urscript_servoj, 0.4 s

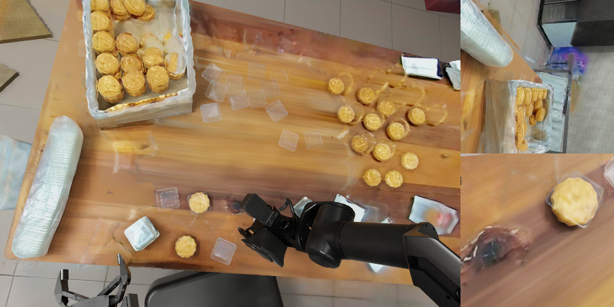R joints 46 -155 -11 -129 -135 2 -11, 384 -171 69, 26 21 -94, 53 -84 -4, 77. L joints 5 8 10 -156 20 78 -1, 463 227 232, 96 -15 -25, -15 -99 2, 105. Camera 481 37 948, 12 -25 -96, -37 -91 19
servoj([0.8037, -2.7096, -0.1942, -2.2460, -2.3605, 0.0263, -0.1958]) # right
rq_move(67) # right
servoj([0.0809, 0.1416, 0.1830, -2.7234, 0.3410, 1.3550, -0.0240]) # left
rq_move(0) # left

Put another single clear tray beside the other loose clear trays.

servoj([0.7983, -2.7812, -0.4389, -2.4481, -2.4153, 0.0454, -0.3980]) # right
rq_move(65) # right
